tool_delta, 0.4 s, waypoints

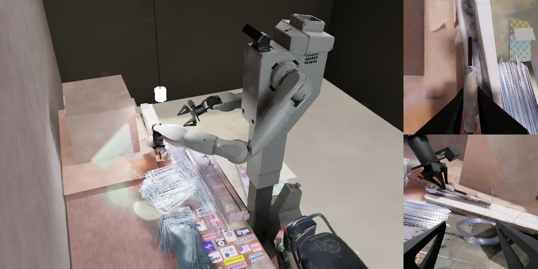R -117 1178 1880, -87 37 -32, -43 -27 86, 89. L -249 1252 1710, -11 85 52, 98 -1 22, 22. Camera 1318, 0 56 83, 100 0 0

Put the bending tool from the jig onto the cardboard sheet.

L500499504500500500478
